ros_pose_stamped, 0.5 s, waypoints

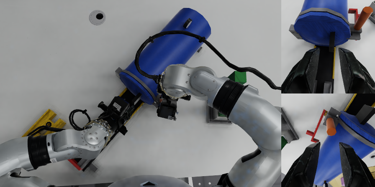R 277 -63 185, 10 4 -99, 27 96 6, 27. L 253 44 154, 60 -47 -65, -62 -78 -2, 27. Camera 123 12 839, 23 -1 -97, -4 -100 0
right_pose: {position: {x: 0.2767, y: -0.0634, z: 0.1855}, orientation: {x: 0.137, y: 0.989, z: 0.026, w: 0.047}}
right_gripper: {position: 0.0273}
left_pose: {position: {x: 0.2532, y: 0.0438, z: 0.1543}, orientation: {x: 0.856, y: -0.302, z: 0.399, w: 0.132}}
left_gripper: {position: 0.0271}

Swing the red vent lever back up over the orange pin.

right_pose: {position: {x: 0.2972, y: -0.0756, z: 0.1703}, orientation: {x: 0.257, y: 0.955, z: 0.127, w: 0.075}}
right_gripper: {position: 0.0280}
left_pose: {position: {x: 0.2425, y: 0.0427, z: 0.1644}, orientation: {x: 0.855, y: -0.305, z: 0.394, w: 0.143}}
left_gripper: {position: 0.0280}
